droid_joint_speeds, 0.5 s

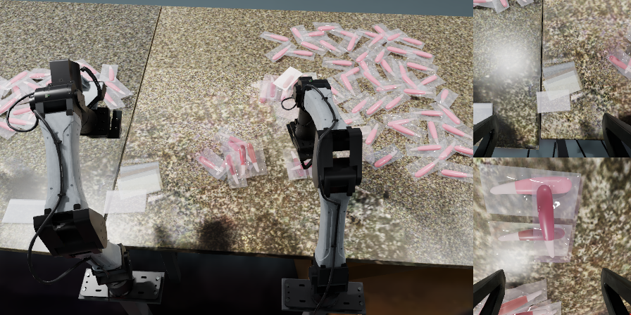R joints 8 120 104 -77 -1 83, 386 -208 95, -7 1 -100, -96 -26 6, 89. L joints 14 78 98 -84 5 11, 278 312 305, 46 1 -89, 2 -100 0, 98. Camera -357 -56 1102, 58 3 -81, 5 -100 0

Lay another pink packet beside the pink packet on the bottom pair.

[0.27, 0.10, 0.21, -0.02, 0.00, -0.20, 0.08, 0.00, 0.00, 0.00, 0.00, 0.00, 0.00, 0.00]
